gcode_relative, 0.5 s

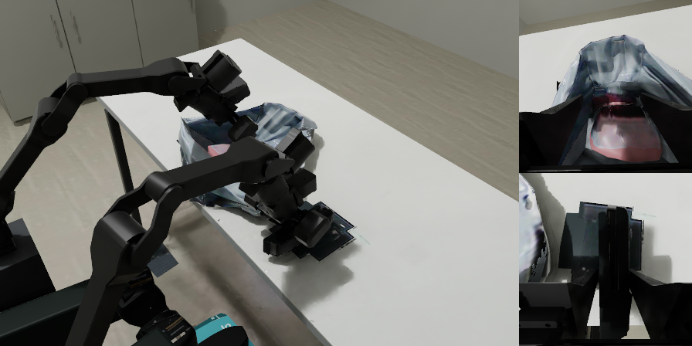R 509 -192 38, 39 -7 -92, 9 -99 11, 36. L 582 106 105, 68 8 -73, -1 -99 -12, 86. Camera 58 -688 742, 45 62 -64, 81 -59 0

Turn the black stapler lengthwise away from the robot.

T1 G91 G1 X-0.6 Y0.9 Z-9.0 A0.0 B0.0 C0.0 S0.0
